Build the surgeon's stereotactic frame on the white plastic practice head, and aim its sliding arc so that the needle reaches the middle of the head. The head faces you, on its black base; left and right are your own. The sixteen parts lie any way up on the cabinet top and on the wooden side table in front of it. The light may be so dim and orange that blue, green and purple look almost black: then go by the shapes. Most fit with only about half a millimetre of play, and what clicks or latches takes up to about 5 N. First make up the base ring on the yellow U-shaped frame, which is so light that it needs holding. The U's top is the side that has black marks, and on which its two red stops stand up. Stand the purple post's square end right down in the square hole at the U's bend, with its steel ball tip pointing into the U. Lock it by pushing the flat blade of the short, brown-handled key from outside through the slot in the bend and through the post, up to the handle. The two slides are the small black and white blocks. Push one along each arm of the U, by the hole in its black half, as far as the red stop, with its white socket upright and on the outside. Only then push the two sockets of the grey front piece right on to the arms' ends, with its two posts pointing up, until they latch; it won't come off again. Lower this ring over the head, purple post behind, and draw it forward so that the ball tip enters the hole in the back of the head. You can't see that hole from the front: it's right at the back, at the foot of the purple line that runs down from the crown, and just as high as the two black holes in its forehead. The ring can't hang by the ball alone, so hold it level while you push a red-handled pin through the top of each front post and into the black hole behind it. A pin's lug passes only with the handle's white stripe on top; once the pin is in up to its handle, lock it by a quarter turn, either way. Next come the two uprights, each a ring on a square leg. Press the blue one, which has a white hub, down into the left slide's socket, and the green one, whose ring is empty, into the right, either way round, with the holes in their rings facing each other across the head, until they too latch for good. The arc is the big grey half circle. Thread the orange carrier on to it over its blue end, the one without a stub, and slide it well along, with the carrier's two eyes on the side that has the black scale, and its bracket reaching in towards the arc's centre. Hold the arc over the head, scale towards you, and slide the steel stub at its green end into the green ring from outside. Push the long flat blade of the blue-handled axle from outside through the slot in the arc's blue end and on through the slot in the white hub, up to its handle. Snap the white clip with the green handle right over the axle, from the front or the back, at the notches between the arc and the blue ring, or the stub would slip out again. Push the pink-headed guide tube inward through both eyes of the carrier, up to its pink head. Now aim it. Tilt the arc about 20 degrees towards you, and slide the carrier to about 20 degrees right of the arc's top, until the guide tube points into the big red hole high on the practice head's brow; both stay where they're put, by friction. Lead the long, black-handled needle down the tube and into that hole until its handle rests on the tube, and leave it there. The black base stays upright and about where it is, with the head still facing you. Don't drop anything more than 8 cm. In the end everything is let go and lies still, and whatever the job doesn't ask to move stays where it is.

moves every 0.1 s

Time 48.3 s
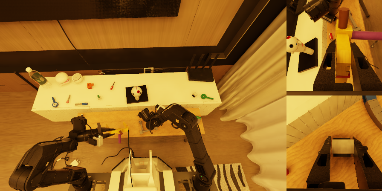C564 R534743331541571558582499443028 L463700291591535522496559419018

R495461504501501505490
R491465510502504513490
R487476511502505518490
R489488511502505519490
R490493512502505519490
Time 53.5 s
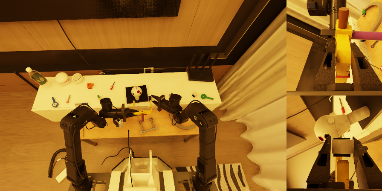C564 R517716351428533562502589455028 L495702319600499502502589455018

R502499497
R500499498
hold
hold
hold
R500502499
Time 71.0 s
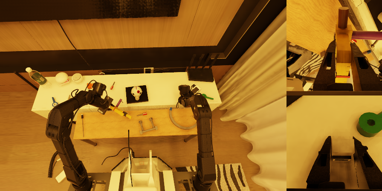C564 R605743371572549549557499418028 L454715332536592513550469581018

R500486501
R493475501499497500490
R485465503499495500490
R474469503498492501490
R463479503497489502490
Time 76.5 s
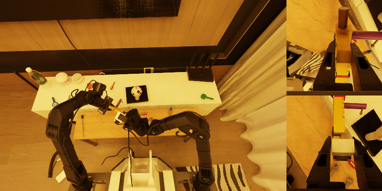C564 R476699314450564558551468580028 L454715332536592513550469581018

R495502501
R498501500
R499501499
hold
hold
R498498499499500499490
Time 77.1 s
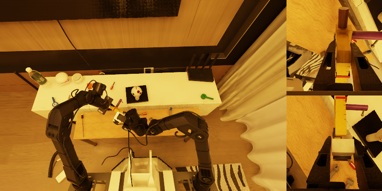C564 R475699314450565558550468580028 L454715332536592513550469581018

R497497499498501498490
R496498501
R495499501
R495501502
R495502502
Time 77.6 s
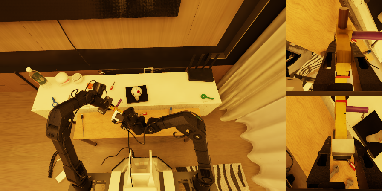C564 R473699315451566557551468580028 L454715332536592513550469581018

R497502501
hold
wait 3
R502500500
R504501499500500501490
R504501499
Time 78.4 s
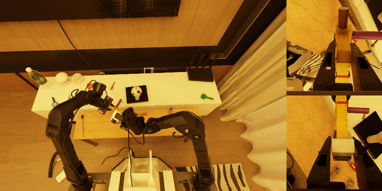C564 R473699315451566557550468580028 L454715332536592513550469581018

R503500499
R502497501
R501497502
R501497502
R501498502
R501498502
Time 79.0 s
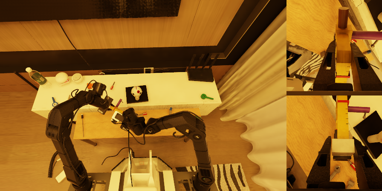C564 R473699315451566557551468580028 L454715332536592513550469581018

hold
hold
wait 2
R500500500500499501507
R500501501
R499501502
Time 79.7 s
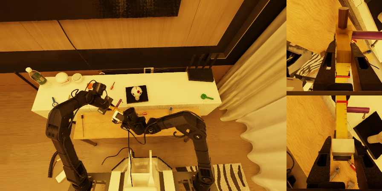C564 R473699315450565557551469580028 L454715332536592513550469581018

R497501502
R496502501
R496502502
R496503502
R496503501
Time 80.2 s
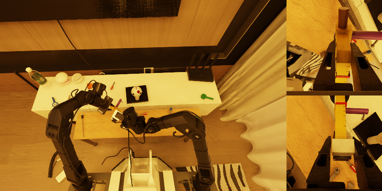C564 R473699316450565557551469580028 L454715332536592513550469581018

R497503501
R497502501
R498502500
R498502500
R499502500
R499502500
R499502500
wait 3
R495501503
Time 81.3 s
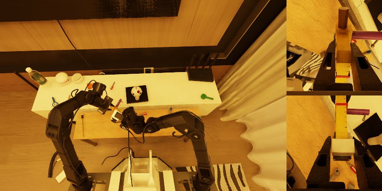C564 R472700316450565557551469581028 L454715332536592513549469581018

R491501506 L501500499
R489501508 L502500498500500499490
R488502509 L503500498
R487503509 L503500498
R488504508 L502501499
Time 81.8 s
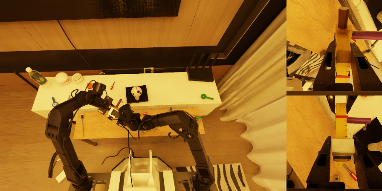C564 R467701320450565557551469580028 L454714332537592513549469581018

R488503508
R488503508
R488503508
R489503507
R492502505
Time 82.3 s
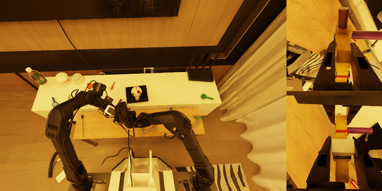C564 R462702324450565557551469581028 L455714332537592513549469581018

R493501504
R494501504
R494500504
R495500503
R495500503
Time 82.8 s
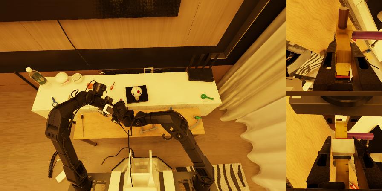C564 R459703325450566557550469581028 L455715332537592513549469581018

R497499501
hold
R499500499 L499500500
R499500499500500500500 L497500501
L497500501
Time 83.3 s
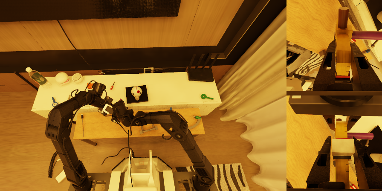C564 R459703326450566557550469581028 L454715332537592513549469582018

L498501501
L498500501
L498500501
L498500501
L498500501
R501500500500500500514
R501500500500500500513
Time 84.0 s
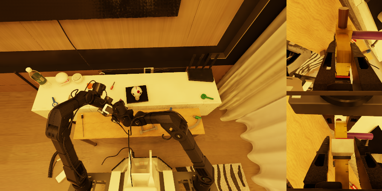C564 R459704326450566557550469581036 L454715332537592512549469582018

R501499500500500500508
hold
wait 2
R504495496
R507490492
R510485483500499499485
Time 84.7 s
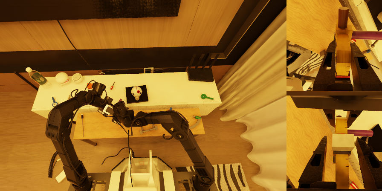C564 R460703325451566556550468581040 L454715332537592513549469582018

R511482476500497499485
R507491468499491496492 L502502501500499497490
R503501462498487494500 L505504504501499493490
R498505463497487494500 L502504507502498494490
R501506466497487493500 L505507502501500490490
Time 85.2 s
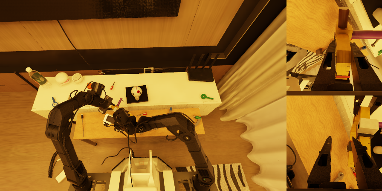C564 R463701312449571549538467586027 L455715333543589514546464581018

R503505465498485492500 L507508502501501485490
R502502472498489495500 L503507501500500490490
R507498475497488495500 L501506500501500490490
R513496473497485493500 L505504501503501485490
R524503481496484493500 L502504500503501484490
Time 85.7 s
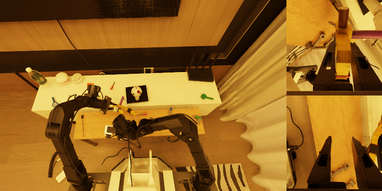C564 R467704297449580532509468594027 L459717335566573518535449579018

R530510491495484494500 L499503499504501484490
R526509501497491495500 L499503498502501490490
R526513510498496496500 L498502496501501492490
R526518510497494497500 L499499496503502490490
R531524513497494496500 L498498496504502489490
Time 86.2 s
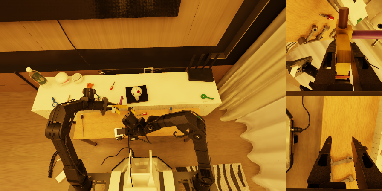C564 R477710296450585518491473596027 L458716335578559520527439575018

R532523514497496498500 L496498495504501489490
R532523513497497499500 L495497494504502489490
R533523512498497498500 L495497493504502489490
R534522511498497499500 L495497494503502491490
R534521510498498500500 L496498493502502493490
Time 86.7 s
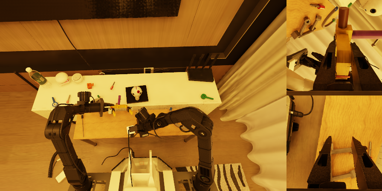C564 R493722300450586509480479596027 L456713333589541522516428568018

R535520510498498500500 L497498493502501493490
R536519507499498501500 L498500495501501496490
R534517505499499501500 L499501496
R530514503 L500501497
R523510504500500501500
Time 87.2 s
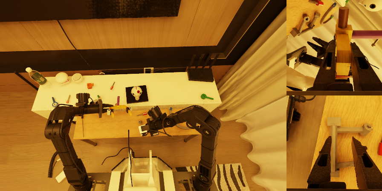C564 R507731302448586504476481595027 L455713332590537522514427566018

R515506503
R513505502
R511504501500500501500
R511505501
R510504501501500501500
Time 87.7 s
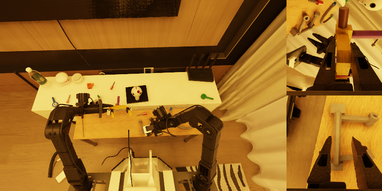C564 R512734302447585504475481595027 L455713332591536521514427567018

R509503501
R509503500500499500500
R508503501
R507503501
R505502500
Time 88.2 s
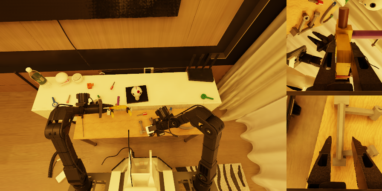C564 R515735302447585503474481595027 L455713332591536521514427567018

R502500500
hold
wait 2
R497507501
R493514500
R492518498
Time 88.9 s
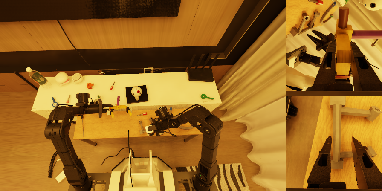C564 R514736304446584505475478594027 L455713332591536521514427567018

R495516495
R495512497
R494510499
R494509499
R494509499
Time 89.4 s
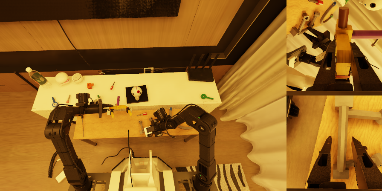C564 R512742303447585503474480595027 L455713332591536521514427567018

R496506500
R495506500
R495507500
R495507500
R496505499500500500473
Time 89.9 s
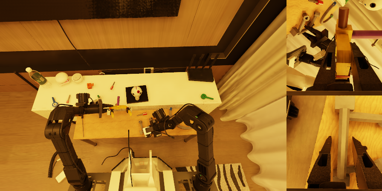C564 R511744303447585503474480595020 L455713332591536521514427567018

R497503499500500501473
R498502499499500500487
R499502499499500500487
R499502499499500500487
R500502499
R500502499
R500502499
R500502498
R500502498
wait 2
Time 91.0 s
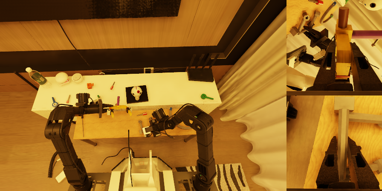C564 R510744303446584504475480595013 L455713332591536521514427567018

hold
hold
R500494500 L508504492498502499490
R500487500 L515509484495504499490
R500473500 L512507487496503499490
R498460501 L505503495
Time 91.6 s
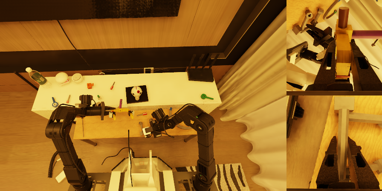C564 R511742301449586499473485595013 L459715328592536517515429569018

R495450505507500503490
R494447505509500505490
R495451501508500505490
R496452498510501506490
R495451494513501507490
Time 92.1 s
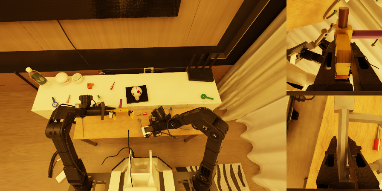C564 R509724300446583508474474593013 L459715328592536517515429569018

R496455492513500508490
R494457491514500510490
R492457491516502512490
R488457491517503514490
R486459492516503515490
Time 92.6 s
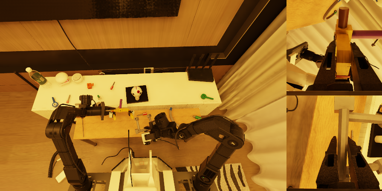C564 R505709296436573526481452586013 L459715328592536517515429569018

R481461494514504515490
R477462496513504515490
R471465498511504516490
R469470499510505515490
R476481498507503509490
